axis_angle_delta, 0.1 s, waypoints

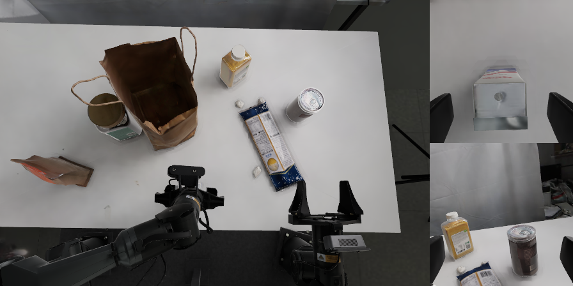R 190 -296 222, 100 0 0, 0 -99 -16, 100. L 174 5 109, 24 -1 -97, -5 -100 0, 76. Camera 194 -42 747, 17 -2 -99, 1 -100 2

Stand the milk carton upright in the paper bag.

left position: 0.8 0.2 -2.8; rotation: -0.01 -0.93 0.38 0.8; gripper: 7.5
